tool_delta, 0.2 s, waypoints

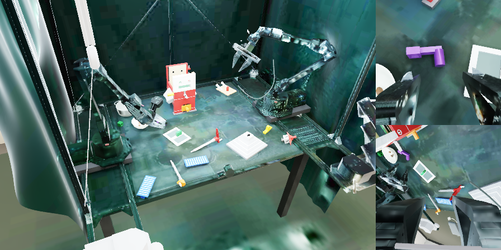R 254 644 1292, -53 80 -28, 85 50 -18, 33. L -146 880 1129, 33 70 64, 86 5 -50, 54. Camera 936, 0 62 78, 100 0 0

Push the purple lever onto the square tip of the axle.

R500500500500500500499 L499498507501499499501
